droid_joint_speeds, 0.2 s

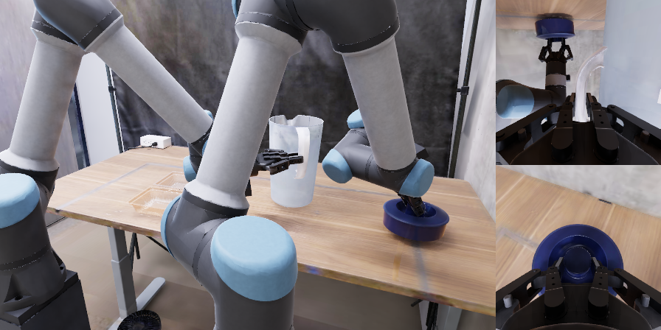R joints -212 -67 123 -176 -109 29, 529 -512 86, 23 -52 -82, -91 -41 0, 41. L joints -227 -67 117 -56 -251 2, 489 -199 194, 40 -91 10, 91 40 7, 17. Camera -367 -376 486, 88 33 -34, 35 -94 0

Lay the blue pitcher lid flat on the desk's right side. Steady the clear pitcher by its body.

[0.00, -0.01, -0.02, 0.07, 0.00, 0.04, 0.98, 0.00, 0.00, 0.00, 0.00, 0.00, 0.00, 1.00]
